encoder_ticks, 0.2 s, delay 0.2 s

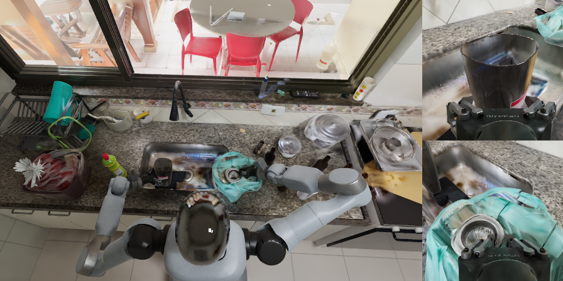R joints -124 -38 49 114 95 -1 -7, 446 -156 59, 37 57 -74, 75 -65 -12, 18. L joints 92 -43 -48 -103 -23 25 52, 430 292 10, 54 -61 -59, -72 -69 6, 94. Camera -121 -31 1287, 53 3 -85, 5 -100 -1
639,1615,2604,3346,3124,2034,1969,18,3099,1554,1504,876,1782,2330,2641,94

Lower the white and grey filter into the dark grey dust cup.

657,1621,2602,3351,3127,2020,1964,1,3099,1554,1504,876,1782,2330,2641,76
